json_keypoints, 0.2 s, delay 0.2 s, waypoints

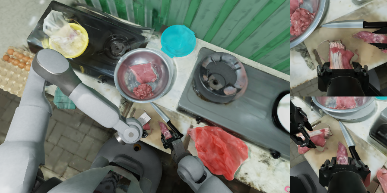R 303 -108 21, 37 41 -84, 74 -67 0, 39. L 271 28 18, 14 -6 -99, -41 -91 0, 77. Camera 237 -18 988, 20 10 -97, 42 -91 0
{"right": {"points": [259.0, -156.9, 121.8, 281.5, -88.3, 21.6, 324.8, -127.9, 21.4]}, "left": {"points": [255.2, 34.9, 136.8, 251.6, -16.7, 18.1, 291.1, 72.4, 18.2]}}

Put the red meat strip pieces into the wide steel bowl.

{"right": {"points": [258.4, -157.7, 154.8, 282.9, -90.7, 54.7, 322.4, -127.1, 54.4]}, "left": {"points": [251.8, 40.8, 186.3, 249.7, -7.6, 67.0, 286.7, 78.1, 68.0]}}
